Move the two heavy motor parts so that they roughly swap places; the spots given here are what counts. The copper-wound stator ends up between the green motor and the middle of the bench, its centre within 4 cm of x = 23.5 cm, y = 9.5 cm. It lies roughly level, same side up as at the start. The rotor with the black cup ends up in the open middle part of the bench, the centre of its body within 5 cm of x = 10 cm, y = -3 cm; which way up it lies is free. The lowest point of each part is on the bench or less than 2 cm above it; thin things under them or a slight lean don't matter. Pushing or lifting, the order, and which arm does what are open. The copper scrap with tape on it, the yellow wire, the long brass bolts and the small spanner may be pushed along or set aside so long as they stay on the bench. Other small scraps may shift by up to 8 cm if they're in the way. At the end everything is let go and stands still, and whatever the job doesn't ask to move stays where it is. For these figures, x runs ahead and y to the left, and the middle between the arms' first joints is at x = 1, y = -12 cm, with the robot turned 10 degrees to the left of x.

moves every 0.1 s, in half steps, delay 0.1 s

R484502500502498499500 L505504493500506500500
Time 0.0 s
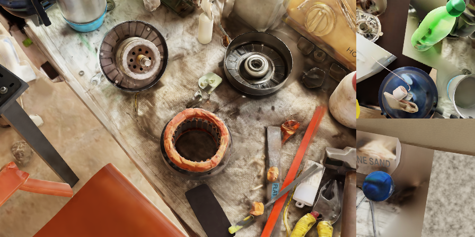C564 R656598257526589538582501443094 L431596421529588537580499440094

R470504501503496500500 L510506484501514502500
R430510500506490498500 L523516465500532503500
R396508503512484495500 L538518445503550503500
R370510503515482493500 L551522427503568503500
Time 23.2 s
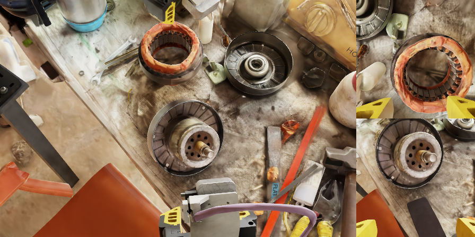C564 R507637282491560579599499512061 L498636363513597480425497434041

L497514500501500502491
L492526499501500502491
L482546497502500499478
L480556498502500496482
L489558496504500492481
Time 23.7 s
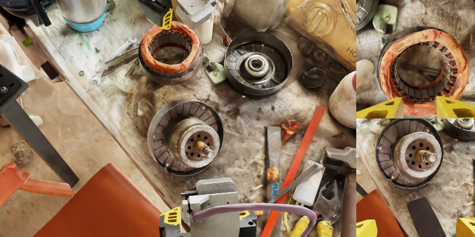C564 R507637282491560579599499512061 L494642362509597479426492434021

L503556497503500487490
L517554496504500486500
L526552494504500486500
L535548492504498486500
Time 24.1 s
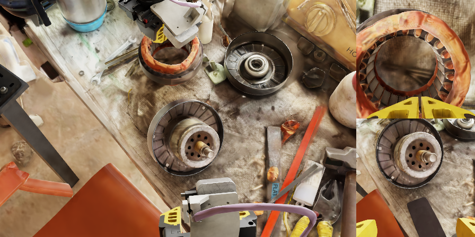C564 R507637282491560579599499512061 L489653362508598479426492434002

L534550490504498489500
L530546489502498493500
L524544491
L515536490
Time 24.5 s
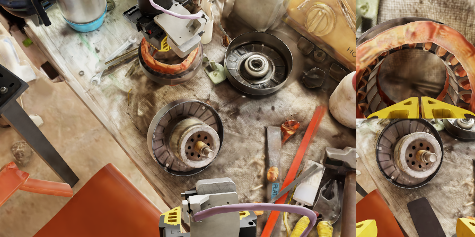C564 R507637282491560579599499512061 L492657361513597480425496434002

L505530488
L492524478
L479520468
L465516461
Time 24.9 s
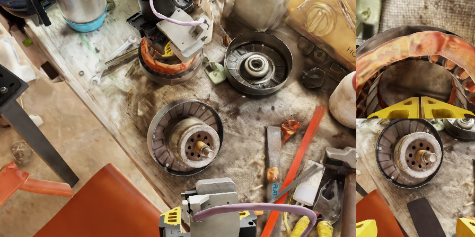C564 R507637282491560579599499512061 L494660360516597480426499433002

L452510454501498507505
L441512450502498512505
L435516447500500516505
L437520448498500517500
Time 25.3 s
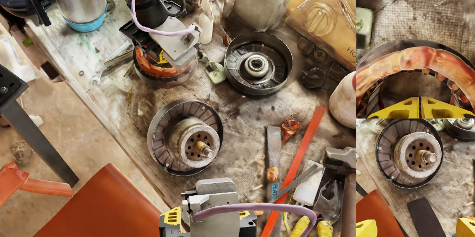C564 R507637282491560579599499512061 L491658354522596482426504433002

L436524451497500518500
L441528460498498520500
L445530465498500520500
L448518475498500523500
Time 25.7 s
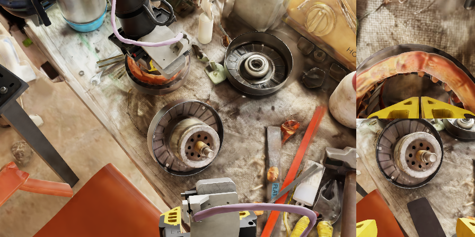C564 R507637282491560579599499512061 L488657351524595482426506433002

L450506484498500523500
L450478492498500523500
L446452500498502523500
L465436514499502521506
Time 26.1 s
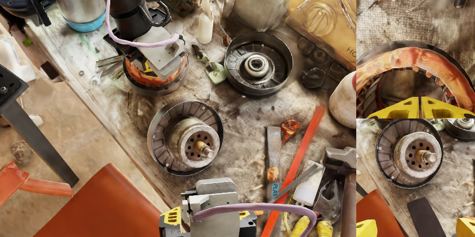C564 R507637282491560579599499512061 L485656350520596482426503433002

L493428526501504514506
L538448546507506512513
L561480556513510515511
L574514561516512523517
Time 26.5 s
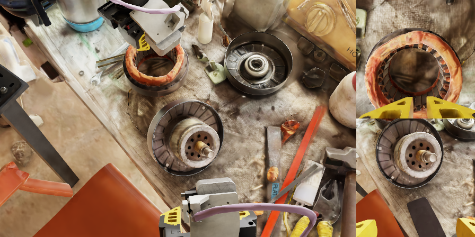C564 R507637282491560579599499512061 L487643354516597482425500433013

L572528565519512526511
L561520561521512522513
L551512556518510519507
L529512541516510516507
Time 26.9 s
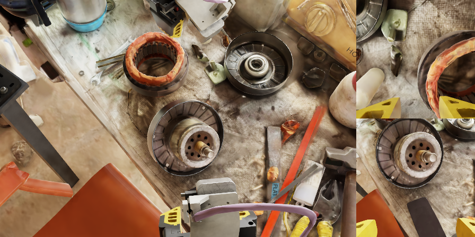C564 R507637282491560579599499512061 L502645364508599488422499437033

L515514531513508515500
L498518520510504515500
L496518514507502512500
L496520511508502509500
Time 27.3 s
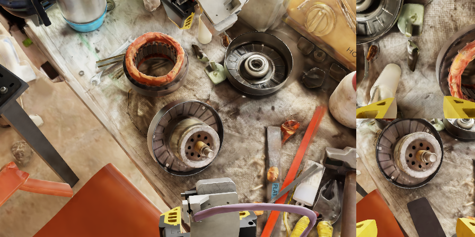C564 R507637282491560579599499512061 L504644366505599490420498439036

L500518510506500508500
L503518510507500505500
L503518510507500505500
L504516507504500505500
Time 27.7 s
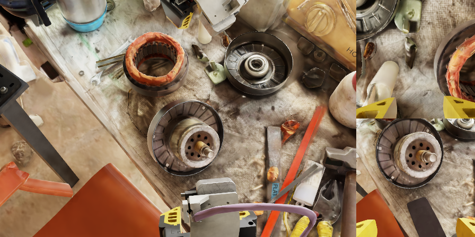C564 R507637282491560579599499512061 L504645367502600492420497440036

L504510505
L503504503
hold
hold
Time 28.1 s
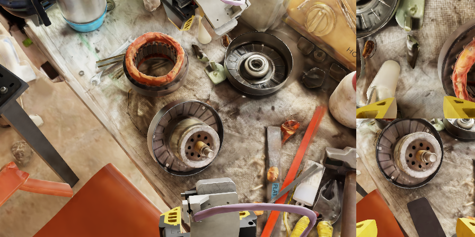C564 R507637282491560579599499512061 L504647368501600493420496440036

hold
L502510496504504502492
L505524493508508504492
L510550490516516510479
L514576486523522515484
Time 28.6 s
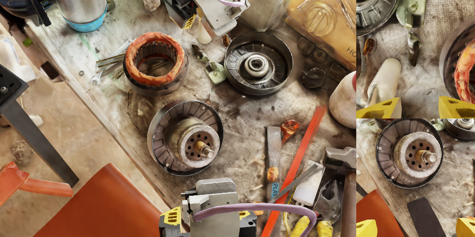C564 R507637282491560579599499512061 L504649368499600496419497441022

L513582479523524515484
L509574480523522512493
L493544482515510503500
L473528483507500499500
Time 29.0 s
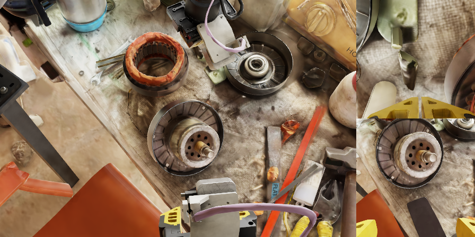C564 R507637282491560579599499512061 L505660365491599506414495450002

L459520482500492497500
L457502473494488492500
L456504472492488496500
L450502468490488500500
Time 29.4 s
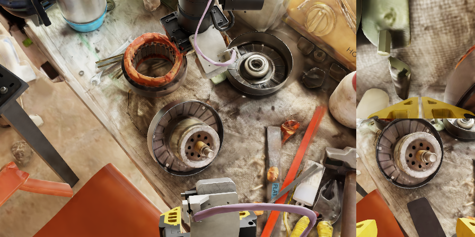C564 R507637282491560579599499512061 L503663365496599510414501449002

L456502469489492506500
L462502469489494509500
L470502473493502514500
L472504476494508515500
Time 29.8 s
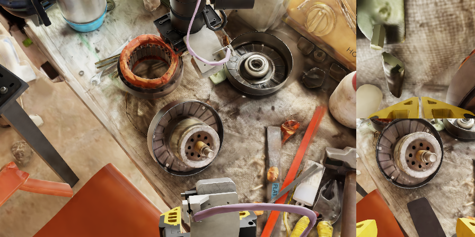C564 R507637282491560579599499512061 L501663364499600509416504446002

L482506481499520521500
L491510489503530526500
L500516497509538529500
L505518509512542527500
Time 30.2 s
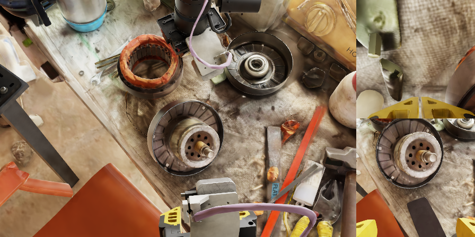C564 R507637282491560579599499512061 L502664363494599510412499453002

L507514515516544526500
L507510518518546524500
L507508515516544523500
L503508513513540523500
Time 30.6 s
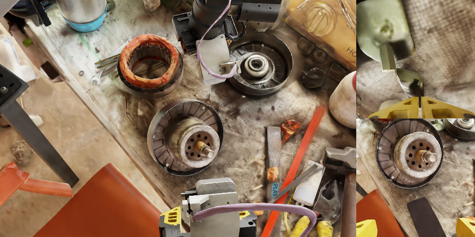C564 R507637282491560579599499512061 L507666366488597519404493473002

L496508508511530520500
L492506506510522518500
L487506500507516515500
L487504497503510510500
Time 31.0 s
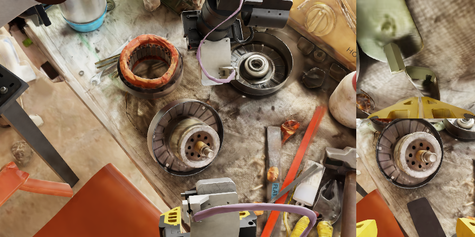C564 R507637282491560579599499512061 L508667368485596525402489483002

L486504496502506509500
L488504495501504507500
L488504495502504506500
L488504495502502506500
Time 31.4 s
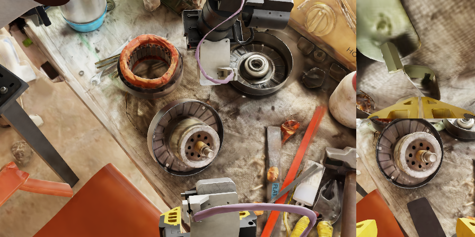C564 R507637282491560579599499512061 L508666369484595526402488486002

L489506493502502506500
L489504496
L490506498
L493506501
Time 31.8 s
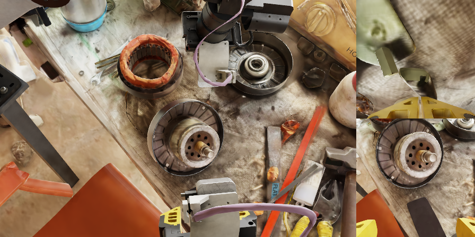C564 R507637282491560579599499512061 L507666368483595527402486487002

L496504501
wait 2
L503502497
L505506496
L506510495
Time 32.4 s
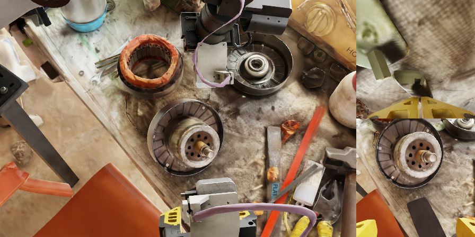C564 R507637282491560579599499512061 L506667368482595527402485487002

L508510494
L508512494
L508512494
L508512494
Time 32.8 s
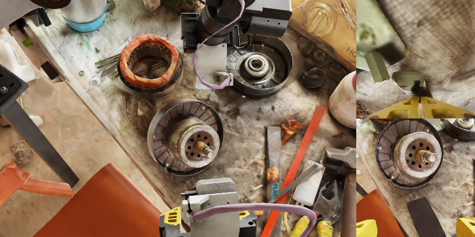C564 R507637282491560579599499512061 L506667368482594528402485488002

L506512495
L505514493496496498500
L505514493495494497500
L503514487492490494500
L500516484488486492500
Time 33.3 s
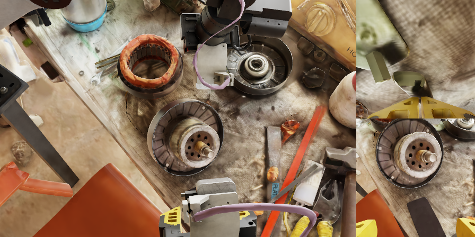C564 R507637282491560579599499512061 L507667368482594529402485486002

L495514475481478487500
L493512467476472483500
L491512458469468481500
L491510451463466481500
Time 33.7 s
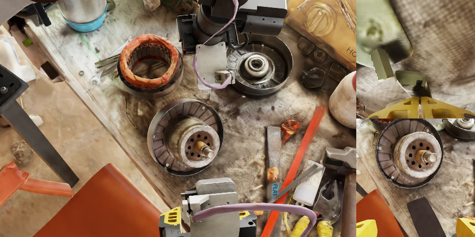C564 R507637282491560579599499512061 L505667367486596526403492477002

L497508446459464479500
L502508439457464479500
L511506431455466480500
L524500431455468477500
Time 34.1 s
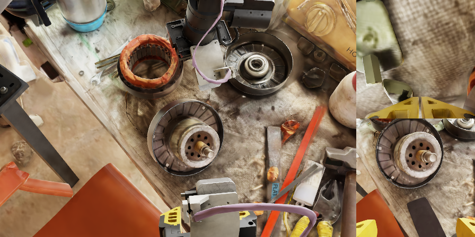C564 R507637282491560579599499512061 L503669363489599512407494464002

L530482436460472476500
L530478436461472478500
L530482436465478480500
L530484439469484481500
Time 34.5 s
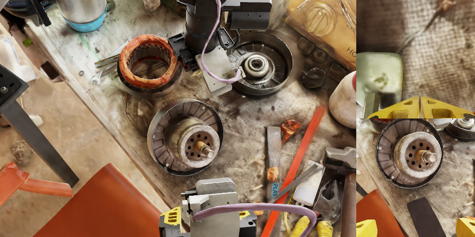C564 R507637282491560579599499512061 L507671356497600496413495451002

L524480447474490485500
L522480448477496485500
L521484454481498487500
L520484458484498487500
